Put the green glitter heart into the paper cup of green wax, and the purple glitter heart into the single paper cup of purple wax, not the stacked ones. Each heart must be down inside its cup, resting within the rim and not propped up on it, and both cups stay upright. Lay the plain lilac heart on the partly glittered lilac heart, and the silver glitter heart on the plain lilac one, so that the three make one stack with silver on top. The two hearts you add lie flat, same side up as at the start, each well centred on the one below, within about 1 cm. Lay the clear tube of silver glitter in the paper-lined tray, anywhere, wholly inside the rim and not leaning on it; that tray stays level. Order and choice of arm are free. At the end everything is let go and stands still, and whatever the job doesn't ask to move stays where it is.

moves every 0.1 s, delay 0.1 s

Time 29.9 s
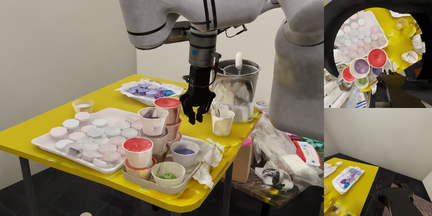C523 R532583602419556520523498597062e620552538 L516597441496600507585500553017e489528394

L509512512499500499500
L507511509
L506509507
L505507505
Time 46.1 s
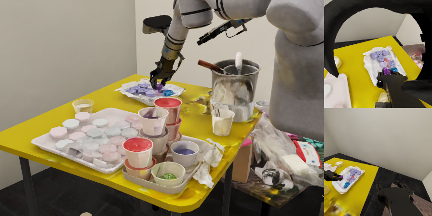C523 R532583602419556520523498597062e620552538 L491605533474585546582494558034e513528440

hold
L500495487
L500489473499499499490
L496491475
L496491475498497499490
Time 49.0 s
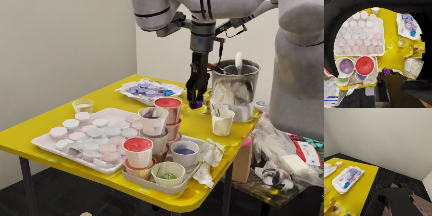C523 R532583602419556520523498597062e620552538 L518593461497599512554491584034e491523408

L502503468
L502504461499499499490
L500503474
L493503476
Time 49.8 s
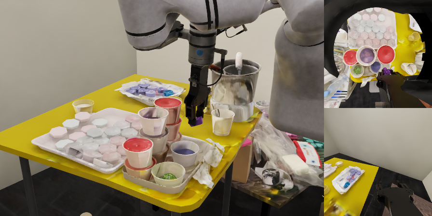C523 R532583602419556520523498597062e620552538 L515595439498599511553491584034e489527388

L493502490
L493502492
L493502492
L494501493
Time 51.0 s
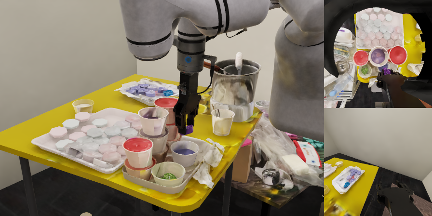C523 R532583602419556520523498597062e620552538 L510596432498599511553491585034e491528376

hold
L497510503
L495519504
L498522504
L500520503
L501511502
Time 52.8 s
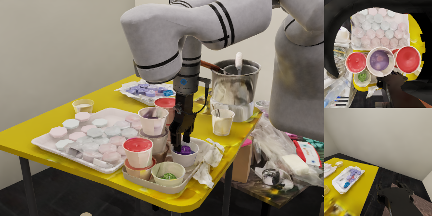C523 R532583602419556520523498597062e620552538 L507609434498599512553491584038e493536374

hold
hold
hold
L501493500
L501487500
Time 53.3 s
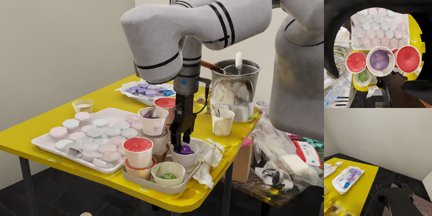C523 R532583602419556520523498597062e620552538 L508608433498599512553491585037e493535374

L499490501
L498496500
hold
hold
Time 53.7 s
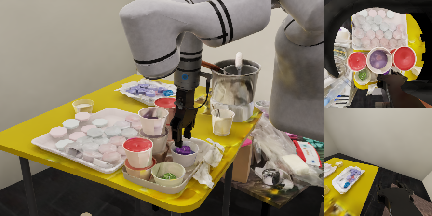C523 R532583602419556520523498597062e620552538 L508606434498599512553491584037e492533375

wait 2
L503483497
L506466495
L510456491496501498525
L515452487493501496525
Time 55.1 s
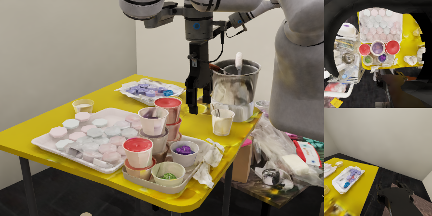C523 R532583602419556520523498597062e620552538 L517580427506600500552497585060e488513383

hold
R494501488500497497478
R487502475501494493478
R482502468501491491485
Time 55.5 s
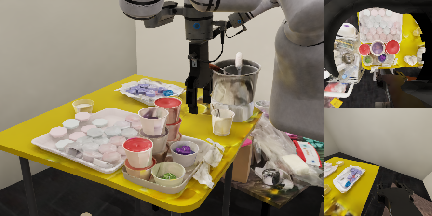C523 R531584599421559518520498598049e619551538 L517580427506600500552497585060e488513383

R481503467501490491500
R485502473501492492500
R484503474502493492500
R483506471502492492500
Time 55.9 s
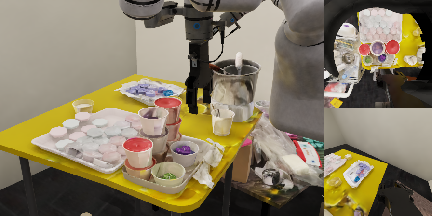C523 R524586585428569509507495600040e614550539 L517580427506600500552497585060e488513383

R482505470501491492500
R481507471500492492500
R480508471501491491500
R481509472501492492500
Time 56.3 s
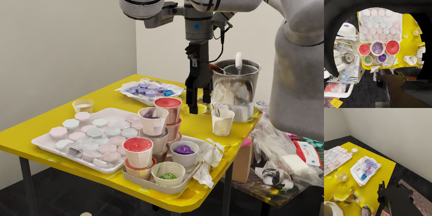C523 R518588574435576503496493600040e608547540 L517580427506600500552497585060e488513383

R481510472501492492500
R480513472501491491500
R480512473500492491500
R480513476500492493500
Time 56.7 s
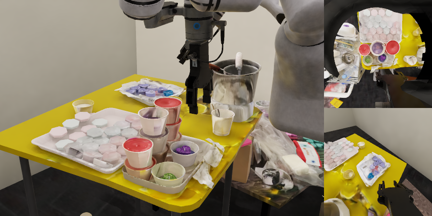C523 R509594562447585496482494598040e597544539 L517580427506600500552497585060e488513383

R481513479501493494500
R484512482501495494500
R486509485500496496500
R491506491500497498500
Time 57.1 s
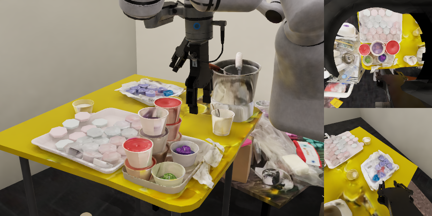C523 R503599555454589492474495596040e588541537 L517580427506600500552497585060e488513383

R493506494
R493507495
R494507495
R494506496500499499500
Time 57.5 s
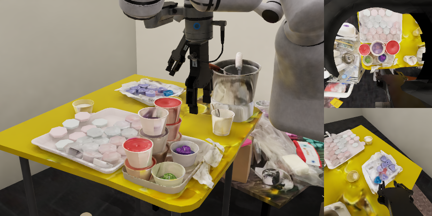C523 R501601553455589492473495596040e585541536 L517580427506600500552497585060e488513383

R495505496
R494504496
R495505496
R496504497
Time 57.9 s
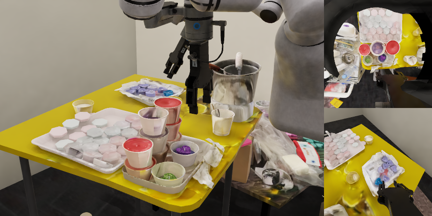C523 R499603551456589492472495596040e583541535 L517580427506600500552497585060e488513383

R498502499
hold
hold
hold
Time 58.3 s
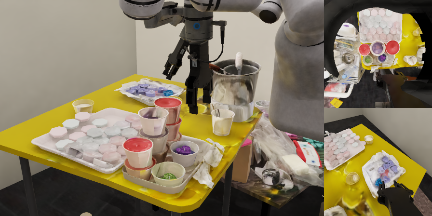C523 R499604551456589492472495596040e582541534 L517580427506600500552497585060e488513383

R498502500
R496505499500499499500
R496506498
R495505498
R496506498500499500500
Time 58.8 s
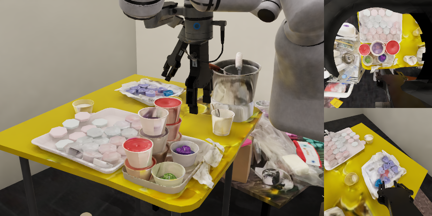C523 R497606551456590491471495596040e581540533 L517580427506600500552497585060e488513383

R496507498
R496506498500498500500
R495506498
R495505498
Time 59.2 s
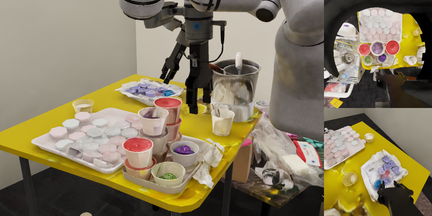C523 R496608551457590491469495595040e579539532 L517580427506600500552497585060e488513383

R495505497
R496506497500499500500
R496506498
R496506498
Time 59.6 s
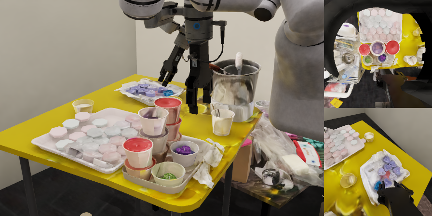C523 R494611550457590491469495595040e577539531 L517580427506600500552497585060e488513383

R497506498
R498506498500499500500
R499507498
R499507498
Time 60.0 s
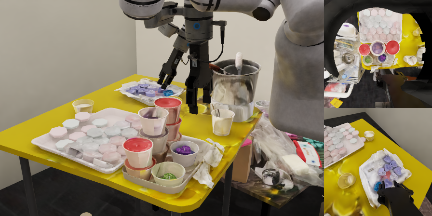C523 R494613550457590491468494595040e575538530 L517580427506600500552497585060e488513383

R500507498
R500504499
hold
hold
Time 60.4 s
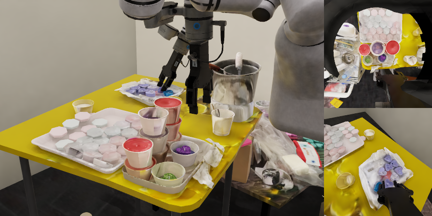C523 R494615550457590491468494594040e575539529 L517580427506600500552497585060e488513383

hold
hold
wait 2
R500500500500500500460
R500500500500500500460
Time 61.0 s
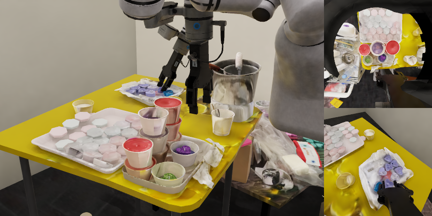C523 R494615550457590491468495595038e575539529 L517580427506600500552497585060e488513383

R500500500500500500466
R500500500500500500466
R500500500500500500466
R500494500
R499489500
R499483500
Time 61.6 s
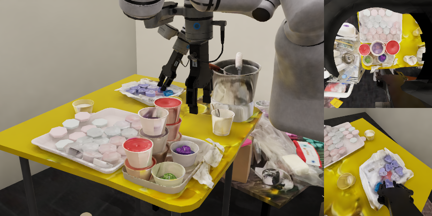C523 R494614550457590490468495594035e575538530 L517580427506600500552497585060e488513383

R499480501
R499487501
R500496502
R502500501
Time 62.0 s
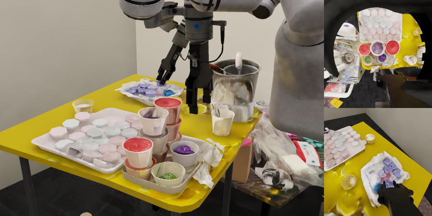C523 R493609549457590490468495594035e575537530 L517580427506600500552497585060e488513383

hold
hold
R502500501
hold
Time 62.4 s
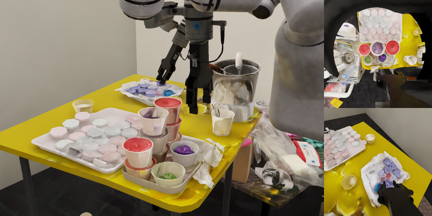C523 R493608549457590490468495594035e575537530 L517580427506600500552497585060e488513383

hold
hold
R501501502
hold
hold
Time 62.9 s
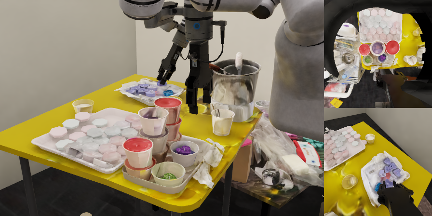C523 R493609549457590490468495595035e575537531 L517580427506600500552497585060e488513383

hold
hold
R492498494500502501490
R485497488500504500490
R478500480500505500490
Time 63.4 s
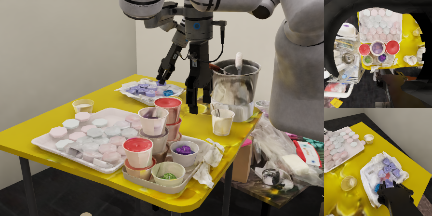C523 R491608548457590492471495596035e574537529 L517580427506600500552497585060e488513383

R477501479500507500490
R485502484500504500490
R491506490
R494511494500501500490
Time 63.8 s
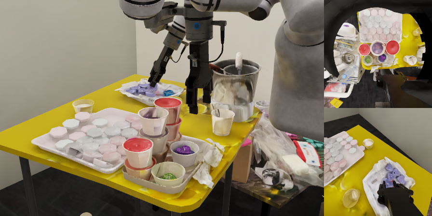C523 R485608543456590495478495597035e571537526 L517580427506600500552497585060e488513383

R497510495
R498506497
R499503499
R500502498
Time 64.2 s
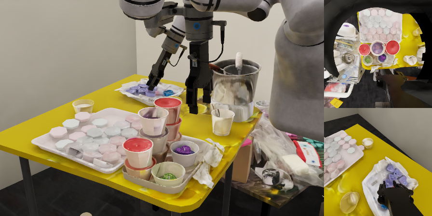C523 R483611542456590495479495598035e569538524 L517580427506600500552497585060e488513383

R500501498500500500514
R500502499500500500509
R501502499500500500507
R501502499
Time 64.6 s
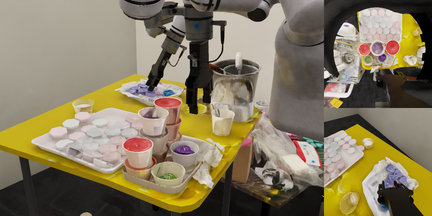C523 R483611542456590495479495598043e569538524 L517580427506600500552497585060e488513383

R501502499
R501502499
R501497499
R501492499
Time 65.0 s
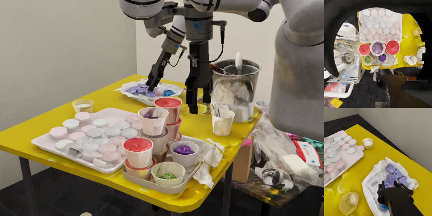C523 R483611541456590495479495598043e570538525 L517580427506600500552497585060e488513383

R501485499
R500481500
R500488501
R500495500
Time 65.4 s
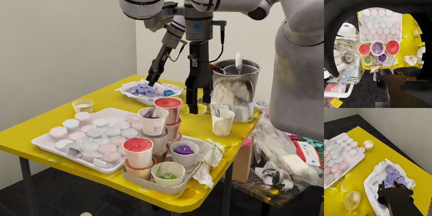C523 R483606541456590495479494598043e570537525 L517580427506600500552497585060e488513383

hold
hold
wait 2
R505500508500501501500
R511501517500501503500
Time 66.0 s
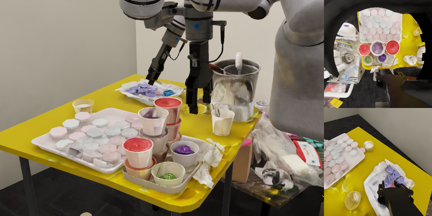C523 R483605542455589496479494597043e571537526 L517580427506600500552497585060e488513383

R515502521500501503500
R514502519500501502500
R510501515500501502500
R508501512
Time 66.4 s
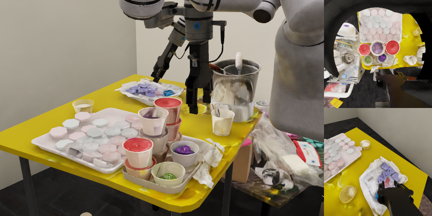C523 R488605549452588496480493598043e576540530 L517580427506600500552497585060e488513383

R505501507500501501500
R503500506
R504501506500501501500
R504500507500501502500
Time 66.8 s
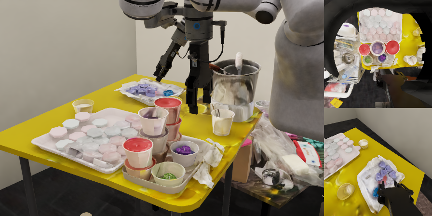C523 R490605552451587497481493598043e579541531 L517580427506600500552497585060e488513383

R504500507
R504500507
R503500505
R502501503
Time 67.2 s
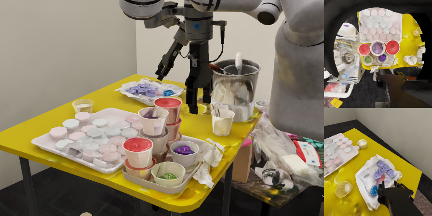C523 R491605554450586497481492598043e580542532 L517580427506600500552497585060e488513383

hold
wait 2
R494506500500500501500
R488512500
R485515498
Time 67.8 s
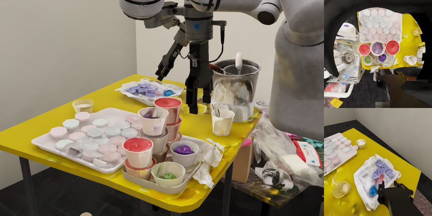C523 R490608556449586498482492598043e579541531 L517580427506600500552497585060e488513383

R483514496
R488512496
R493511496
R497509498
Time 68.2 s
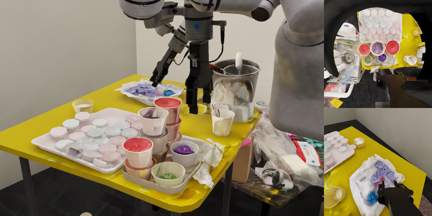C523 R486613555449586498482492598043e574538528 L517580427506600500552497585060e488513383

R499507497
R499504498e502505499
R500504498
R500503499500500500460
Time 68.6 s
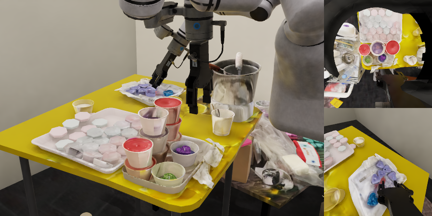C523 R486615555449586497482492598043e573538528 L517580427506600500552497585060e488513383

R500501499500500501460
R500501500500500501465
R501502499500500500465
R501502498500500499465
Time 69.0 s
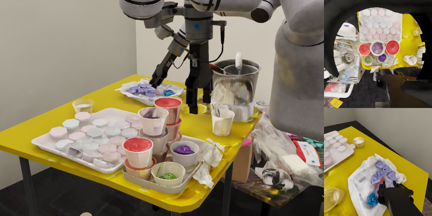C523 R485615555448585497482492598036e574539528 L517580427506600500552497585060e488513383

R500495499
R500489499
R498476500
R498468500
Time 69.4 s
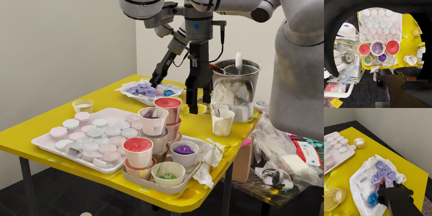C523 R485611554449586497482493598036e574539528 L517580427506600500552497585060e488513383

R499479501
R499493501
hold
hold
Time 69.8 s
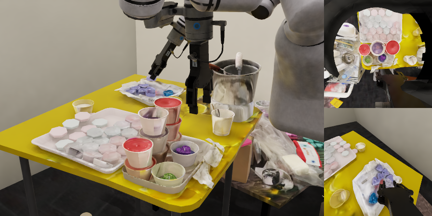C523 R485605555448585497482492598036e574537530 L517580427506600500552497585060e488513383

hold
hold
R500499490
R499498480
R498500473
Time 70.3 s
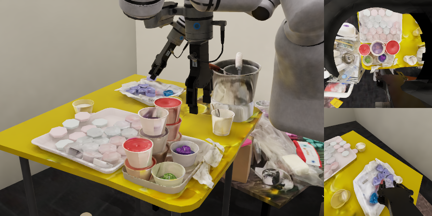C523 R485604553448586498483492598036e575539529 L517580427506600500552497585060e488513383

R499503475
R499503478
R500507485
R501510490
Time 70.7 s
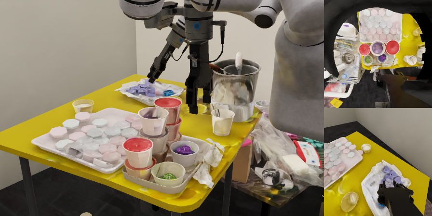C523 R484605543448586498482492598036e577544528 L517580427506600500552497585060e488513383

R501509495
R500506498
R499504499
R500504500
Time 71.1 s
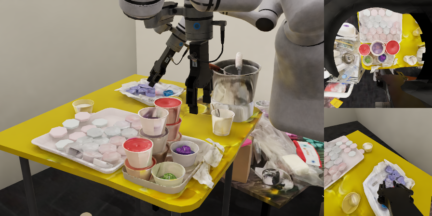C523 R484607541448586497482492598036e577546527 L517580427506600500552497585060e488513383

R500503500
R500502500500501500514
R500501500500501500509
R500500500500500500507
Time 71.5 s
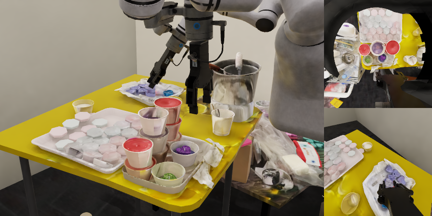C523 R484608542449586498483492598044e577546527 L517580427506600500552497585060e488513383

R500500499
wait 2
R500494500
R500488500
R500490500
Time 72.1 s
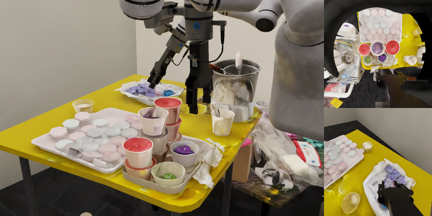C523 R484607541449586498482492598044e577546527 L517580427506600500552497585060e488513383

R499495500
hold
hold
hold
R505487502500500500518
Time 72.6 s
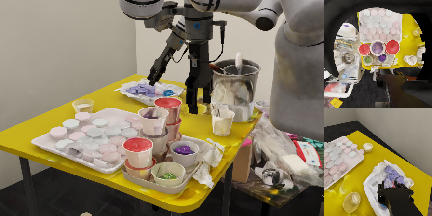C523 R484606541449586498482492598044e577545528 L517580427506600500552497585060e488513383

R509475504500500500518
R518469511499502501512
R528471515499503500500
R530479517499503498500
